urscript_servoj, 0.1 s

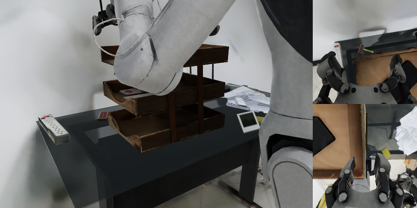R joints 66 -87 -55 -100 94 38 33, 422 -70 352, 24 0 -97, -2 -100 -1, 48. L joints 54 -68 -82 -112 64 10 -80, 558 244 368, 81 -12 -58, -14 -99 1, 120. Camera -272 606 389, 79 -52 -32, -55 -84 -1
servoj([1.1486, -1.5142, -0.9528, -1.7499, 1.6384, 0.6595, 0.5723]) # right
rq_move(154) # right
servoj([0.9405, -1.1928, -1.4361, -1.9620, 1.1196, 0.1717, -1.3933]) # left
rq_move(0) # left

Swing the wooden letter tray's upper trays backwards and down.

servoj([1.1482, -1.5443, -0.9611, -1.7307, 1.6599, 0.6465, 0.5802]) # right
rq_move(156) # right
